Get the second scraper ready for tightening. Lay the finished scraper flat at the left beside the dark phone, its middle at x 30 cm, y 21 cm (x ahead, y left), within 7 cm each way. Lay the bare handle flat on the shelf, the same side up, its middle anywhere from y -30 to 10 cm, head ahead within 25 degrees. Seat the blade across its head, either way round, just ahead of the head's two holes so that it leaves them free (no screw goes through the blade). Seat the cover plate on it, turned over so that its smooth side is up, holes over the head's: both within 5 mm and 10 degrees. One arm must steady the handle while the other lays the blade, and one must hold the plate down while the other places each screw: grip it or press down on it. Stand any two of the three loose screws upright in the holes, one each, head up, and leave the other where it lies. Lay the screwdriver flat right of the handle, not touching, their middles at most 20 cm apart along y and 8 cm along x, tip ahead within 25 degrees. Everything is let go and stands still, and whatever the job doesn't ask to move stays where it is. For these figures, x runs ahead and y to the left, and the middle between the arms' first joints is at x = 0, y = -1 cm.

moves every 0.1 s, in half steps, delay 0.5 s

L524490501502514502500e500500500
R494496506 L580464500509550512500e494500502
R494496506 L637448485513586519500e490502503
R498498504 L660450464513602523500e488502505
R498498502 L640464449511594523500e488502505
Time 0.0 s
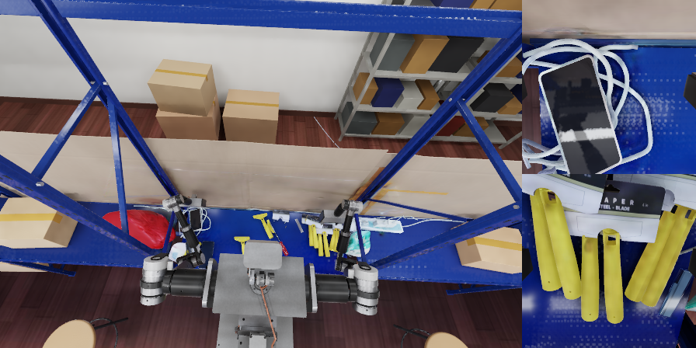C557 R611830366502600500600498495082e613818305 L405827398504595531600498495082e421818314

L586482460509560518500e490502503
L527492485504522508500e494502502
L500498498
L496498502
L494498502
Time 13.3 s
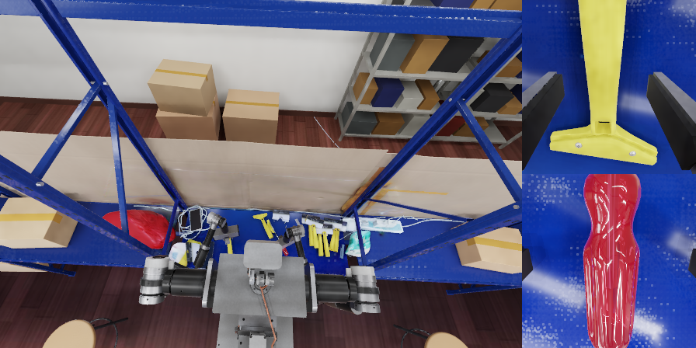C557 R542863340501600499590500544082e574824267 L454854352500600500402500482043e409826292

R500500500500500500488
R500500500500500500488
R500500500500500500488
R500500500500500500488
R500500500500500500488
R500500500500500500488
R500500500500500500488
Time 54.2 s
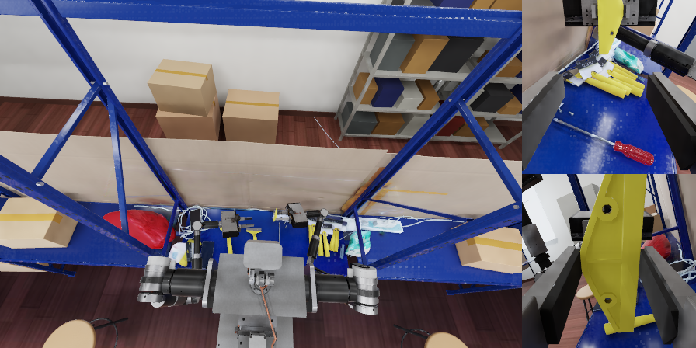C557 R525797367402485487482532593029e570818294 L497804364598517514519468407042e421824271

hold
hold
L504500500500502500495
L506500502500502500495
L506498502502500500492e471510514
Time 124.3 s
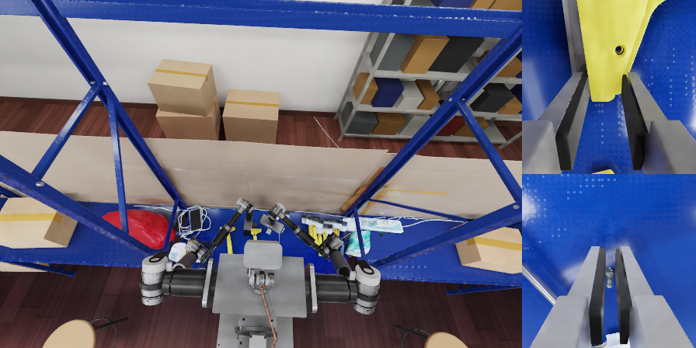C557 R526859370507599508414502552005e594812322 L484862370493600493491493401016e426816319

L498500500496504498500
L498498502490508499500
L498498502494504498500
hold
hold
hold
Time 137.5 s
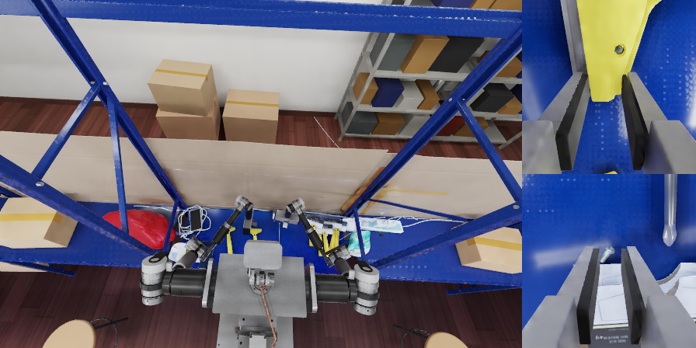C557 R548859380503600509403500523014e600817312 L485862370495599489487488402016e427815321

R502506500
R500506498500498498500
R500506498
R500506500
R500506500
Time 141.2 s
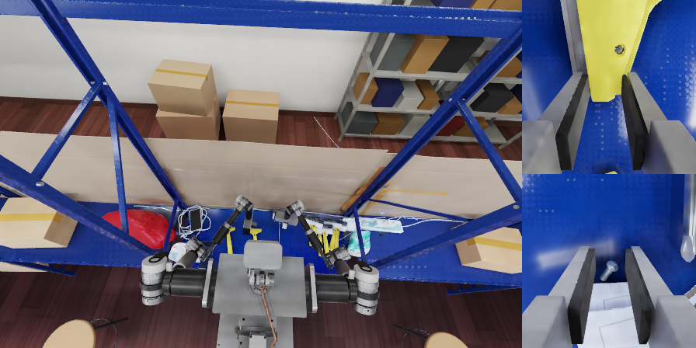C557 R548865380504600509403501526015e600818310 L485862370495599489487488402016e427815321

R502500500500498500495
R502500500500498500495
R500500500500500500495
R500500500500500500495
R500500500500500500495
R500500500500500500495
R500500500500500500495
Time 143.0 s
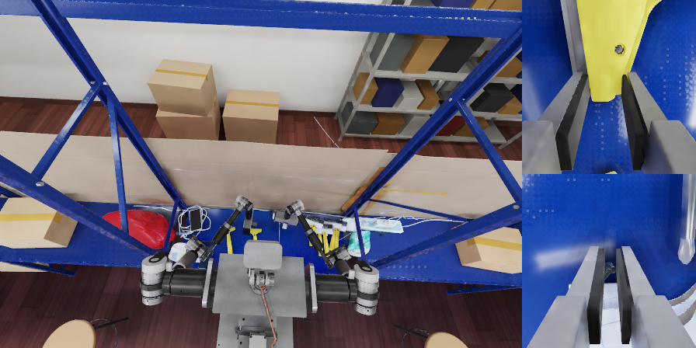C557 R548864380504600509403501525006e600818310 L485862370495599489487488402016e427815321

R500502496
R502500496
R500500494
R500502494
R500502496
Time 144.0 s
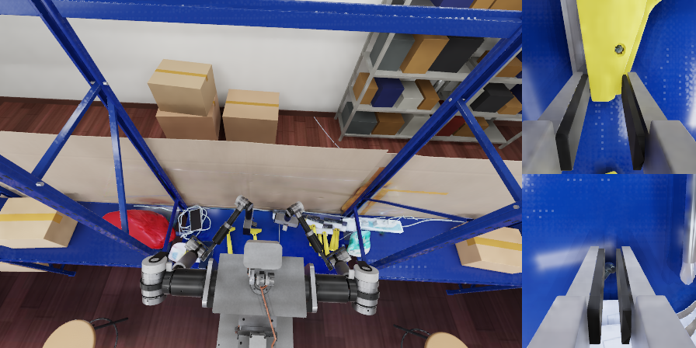C557 R548865377503600509403501525006e601819308 L485862370495599489487488402016e427815321

hold
R500500500500500502514
R500500500500500502510
hold
hold
hold
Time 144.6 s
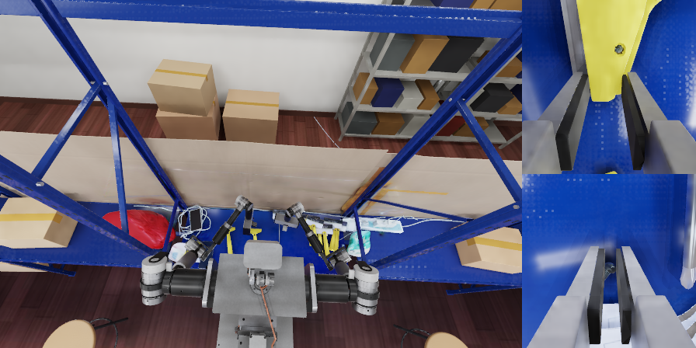C557 R548865377503600509403501525006e601819307 L485862370495599489487488402016e427815321

R500488500
R498476502
R498474504
R498484504
R498496502
hold
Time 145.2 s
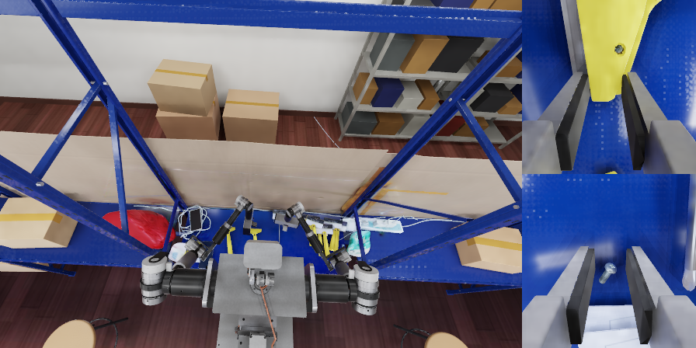C557 R548864376503600509403501525016e601819308 L485862370495599489487488402016e427815321

hold
hold
R500500500500508502500e498502494
R500502500500528502500e484504491
R500504498500550500500e465504488
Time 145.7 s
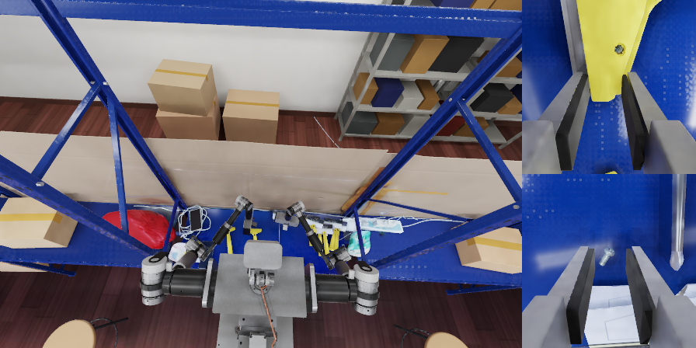C557 R548860377503600509403500526016e599819308 L485862370495599489487488402016e427815321

R498506496498558498500e457504486
R494506494498550498500e459502488
R496504494500532500500e473502489
R498502496500512500500e490502495
hold
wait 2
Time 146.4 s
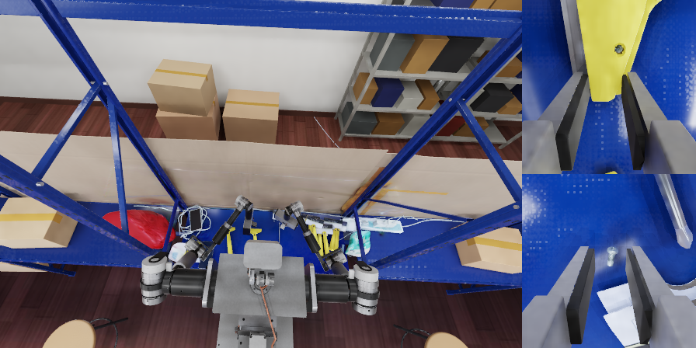C557 R548861377508599507422501563016e594820307 L485862370495599489487488402016e427815321

hold
R500502500
R500504502
R498506500
R498506500
R498504500500498500500
R500504500
R500506502
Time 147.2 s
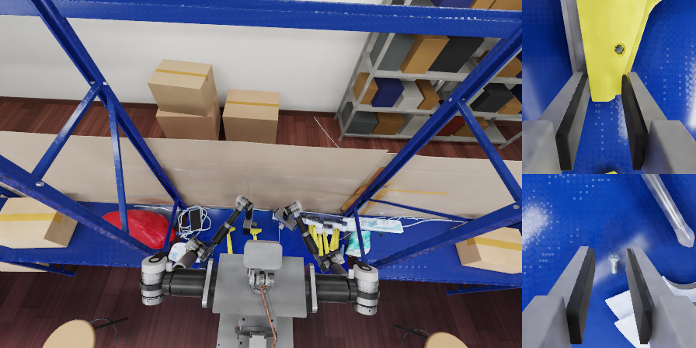C557 R548862376508599507426502567016e591820305 L485862370495599489487488402016e427815321

R500506502
R500504500500498500500
R498504500
R500504500
hold
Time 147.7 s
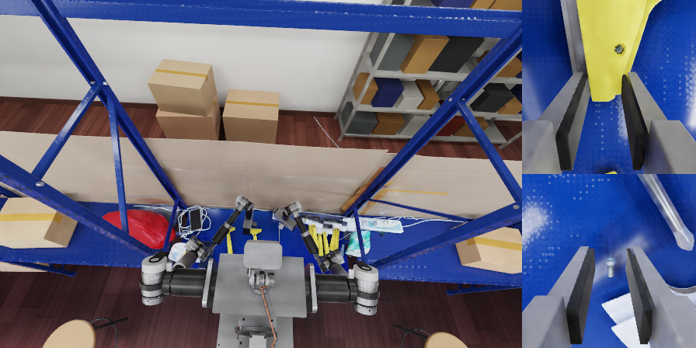C557 R547863377508599507426501567016e591820305 L485862370495599489487488402016e427815321

hold
hold
hold
R500502500
R500504500500504500500
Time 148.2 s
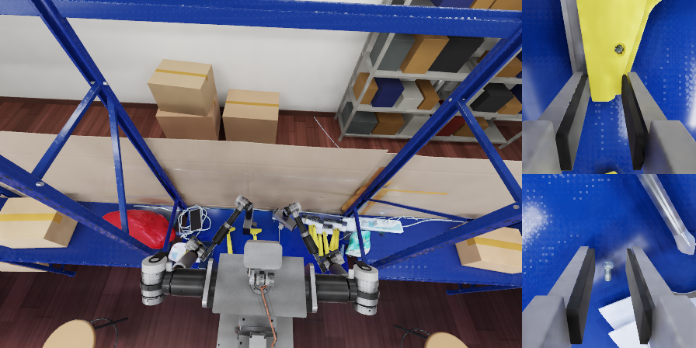C557 R547864377508599507425501566016e591820305 L485862370495599489487488402016e427815321

R500504500500506502500
R502506498500506502500
R502504498
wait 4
R500502502
hold
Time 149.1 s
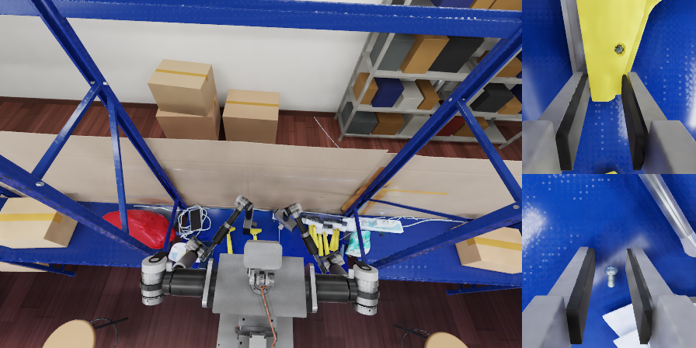C557 R547865377507600507427500569014e591820304 L485862370495599489487488402016e427815321

hold
hold
hold
hold
R500500500500500500495
R500500500500500500495
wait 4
R502500500500500500495
R500500500500500500495
R500500500498500500495
R500500500498500500495
R500500500500500500495
R500500500500500500508
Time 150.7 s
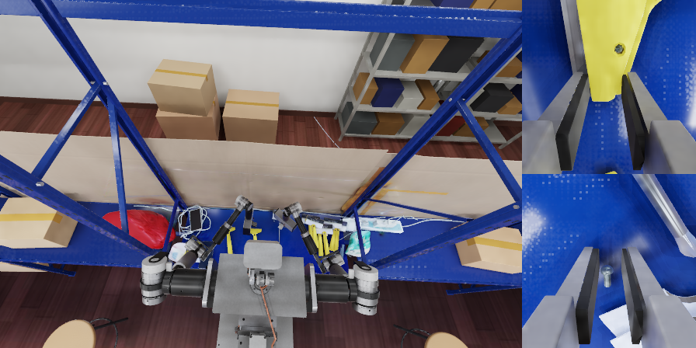C557 R547865377507600507427500569006e591820304 L485862370495599489487488402016e427815321

hold
R500488500
R500476500
R498476500
R498474502
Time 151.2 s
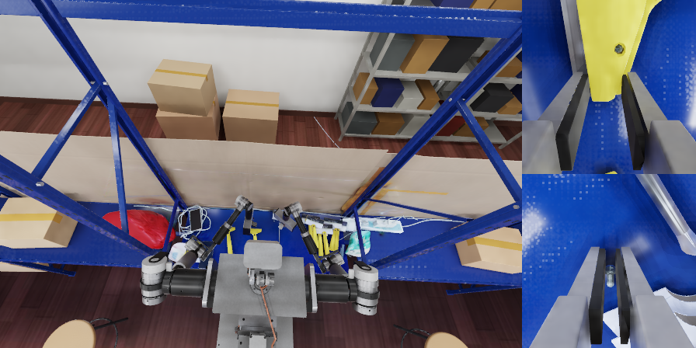C557 R547865377507600506427501569005e591820305 L485862370495599489487488402016e427815321

R498472502
R498476502
R498488502
hold
hold
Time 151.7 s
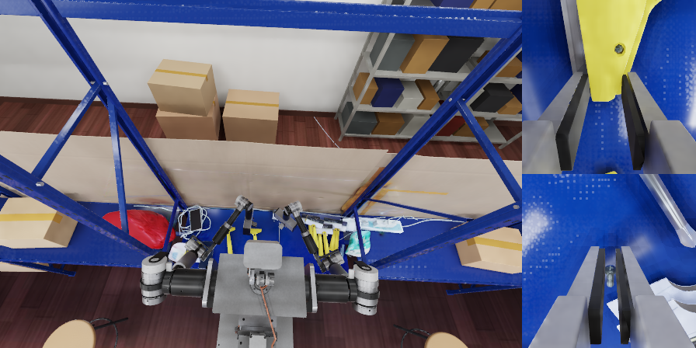C557 R548860376508600506428502569005e591820306 L485862370495599489487488402016e427815321

hold
R492496498502504504500e502500498
R470486492501514518500e508502498
R447474485496522534500e514502497
R441462483494526538500e516502497
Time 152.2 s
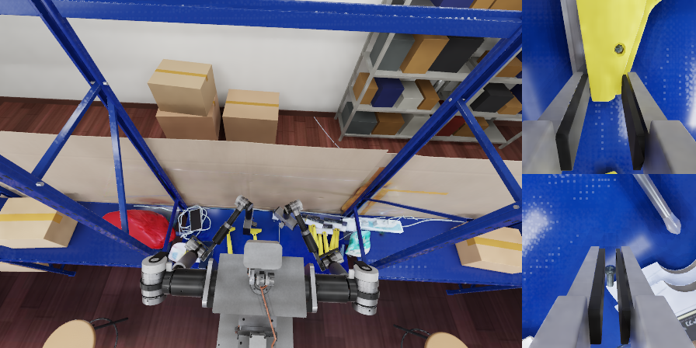C557 R547858376507600506428501569005e591819307 L485862370495599489487488402016e427815321

R451460482494524534500e516502495
R469472488495514522500e512502495
R492490494498506508500e504500498
hold
hold
hold
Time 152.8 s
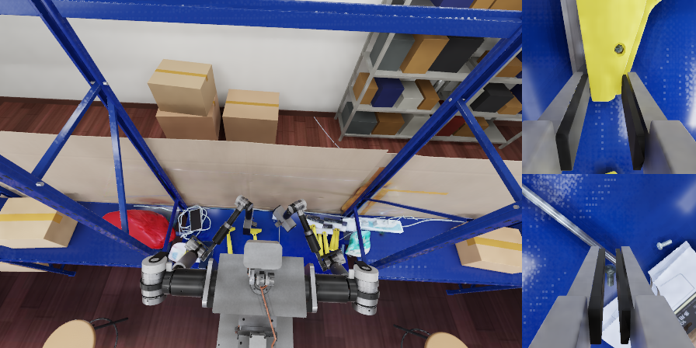C557 R534850373480598504445485582005e593819307 L485862370495599489487488402016e427815321

hold
R492504498498502504500e502502498
R474514491493512516500e511506483
R455522482488524533500e524514467
R443522477480532543500e536518452
R443516475474540547500e537516446
R451506478470544550500e539516442
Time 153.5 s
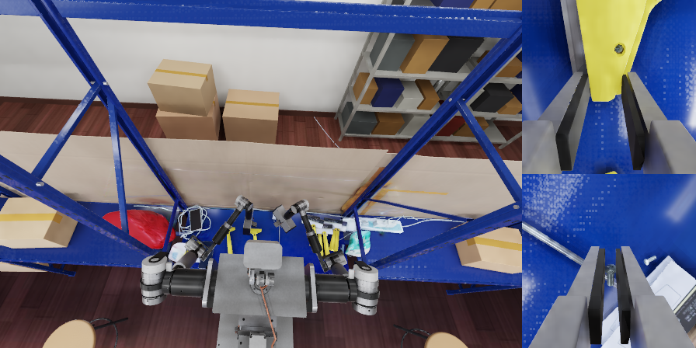C557 R532849372475597504448483584005e595820304 L485862370495599489487488402016e427815321

R463498486468542546500e537512448
R480496493472534533500e528508459
R492496496483520519500e517504475
R498500498492508506500e507502488
hold
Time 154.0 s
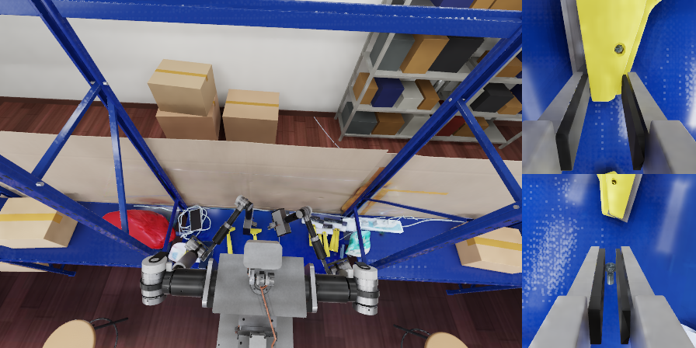C557 R516852367438579502486487598005e602823295 L485862370495599489487488402016e427815321

hold
hold
hold
R494502498500498506500e498502492
R476504495501496518500e485504483
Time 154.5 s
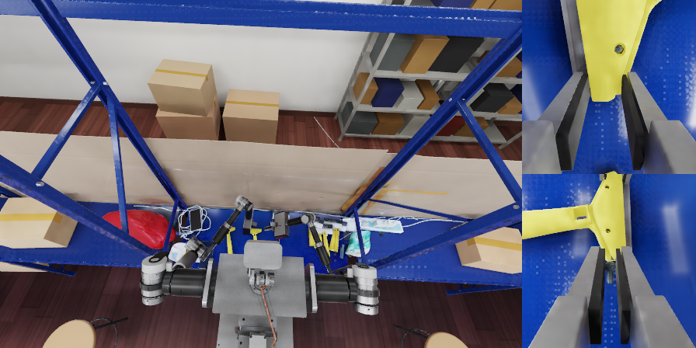C557 R513851367427568503505501600005e606825287 L485862370495599489487488402016e427815321

R460510494500494532500e473506471
R454514496500496540500e464506466
R460518500500504538500e464506464
R472518503500508532500e468504468
R484514503499506520500e479502481
R494506500498502508500e490500495
hold
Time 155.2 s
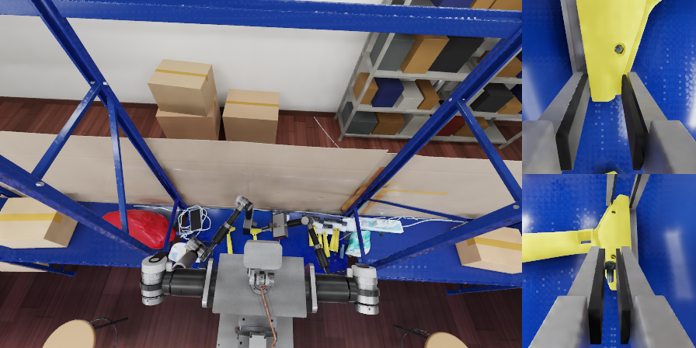C557 R506852366413550501501500600005e602826283 L485862370495599489487488402016e427815321

hold
hold
hold
R498502500
R498504500
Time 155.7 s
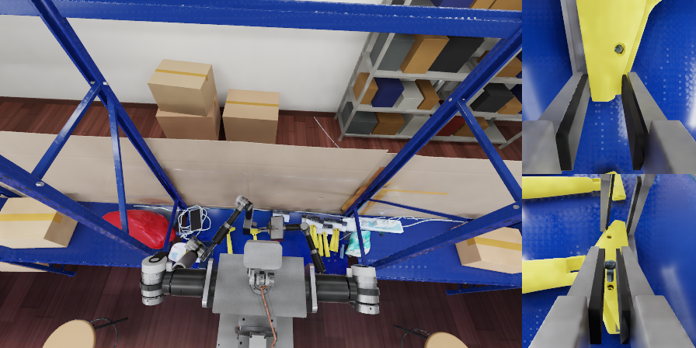C557 R502855367406535504505501600005e597826278 L485862370495599489487488402016e427815321

hold
R498504500
R498504500500502500500
R498504500
R498506498
R498504498
R498504498500502500500
R498504500
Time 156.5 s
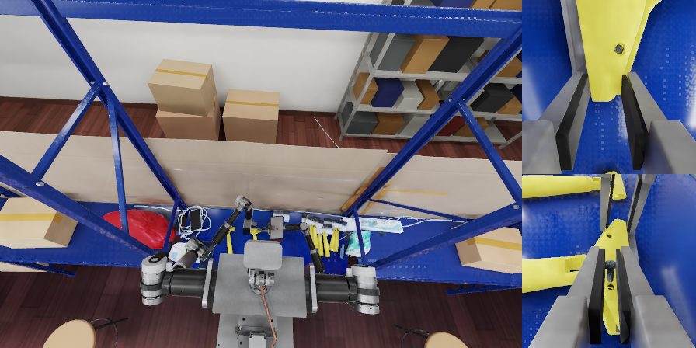C557 R501856367406535505505501600005e597826278 L485862370495599489487488402016e427815321

hold
hold
hold
hold
R500502502
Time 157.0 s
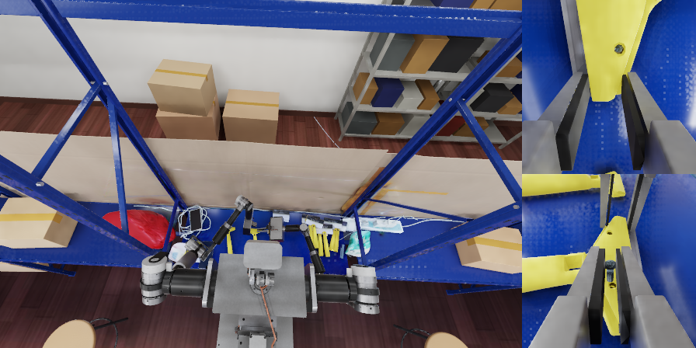C557 R501857366406535506507501600005e596827277 L485862370495599489487488402016e427815321

R500502504
R500502502502500500500
hold
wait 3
R500502500
R500504502
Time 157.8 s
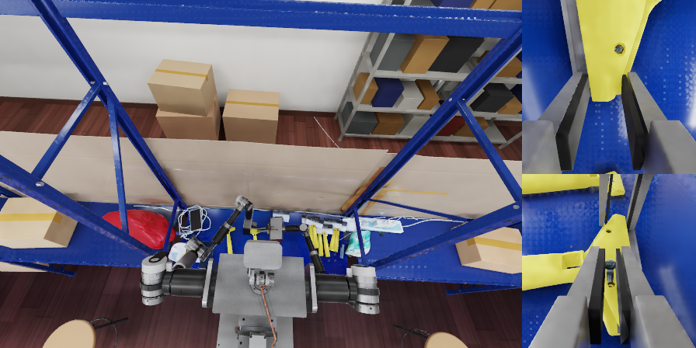C557 R501857367406535506507500600005e596827277 L485862370495599489487488402016e427815321

R498504500498500500500
R498504500
R500504500
R500504500
hold
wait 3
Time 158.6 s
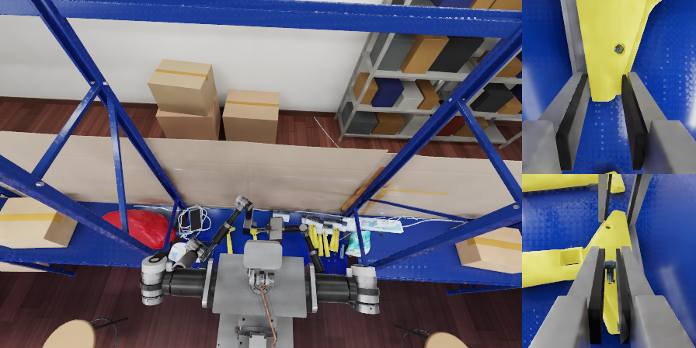C557 R501858367407535506507501600005e596826277 L485862370495599489487488402016e427815321

R500500500498500500514
R500500500498500500506
R500500500500500500495
hold
hold
hold
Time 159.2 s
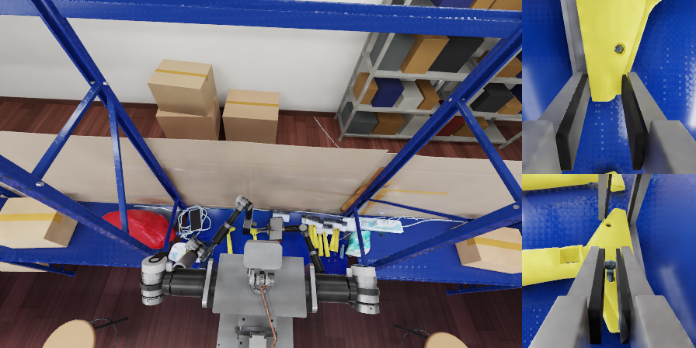C557 R501859367407535506507501600016e596826277 L485862370495599489487488402016e427815321

hold
R510492499500500498500
R518486499502500494500
R514490499
R506496500
R502502500
R500502498
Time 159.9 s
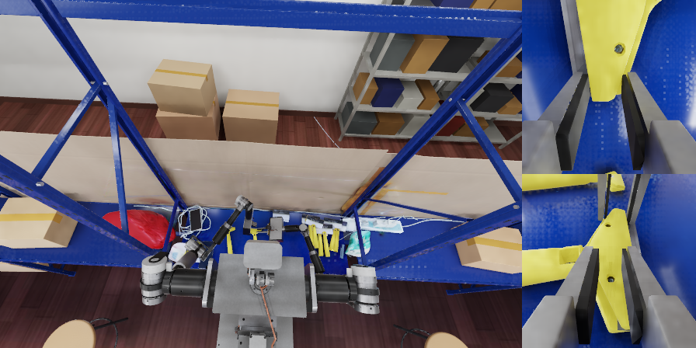C557 R502857367407536506507501600011e596827277 L485862370495599489487488402016e427815321

hold
hold
hold
L500500500500500500514
L498500500500500500512
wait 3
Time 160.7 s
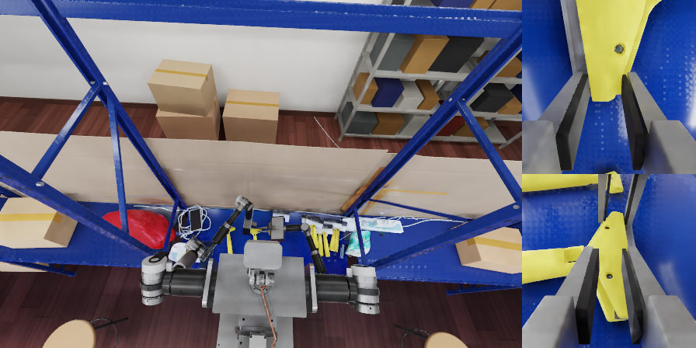C557 R503856367407537506507500600011e598827277 L485862370495599489487488402016e427815321

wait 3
R508490500 L502488500
R516482499 L500476500
R518480501 L500472500
R512486499 L500480500
R514486499 L500480502
R516482499 L500474500
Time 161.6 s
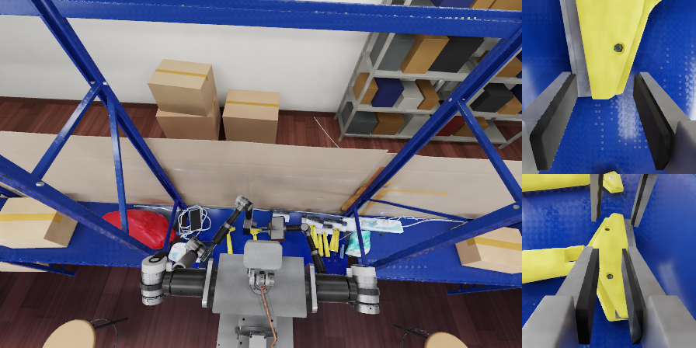C557 R504855366407537506506500600011e599827277 L484860370495599488487488402029e427815321

R518480499 L502472500e495490520
R514484499 L502480502e491492520
R514486499 L498480504
R518482499 L498476500
R518480499 L500472500
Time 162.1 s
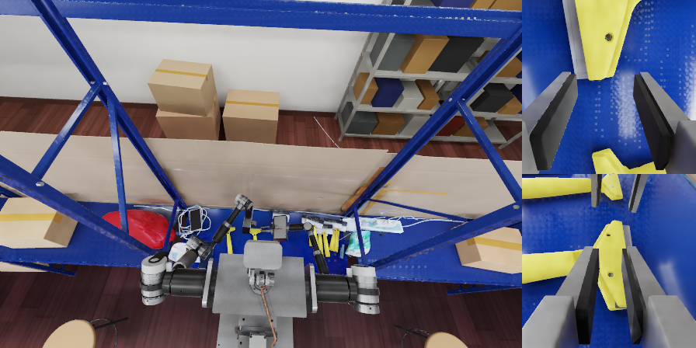C557 R508851366407537506507500600011e601827276 L484855370495599488487488402029e427814323

R514486501 L500480500
R506494502 L500492502
hold
hold
hold
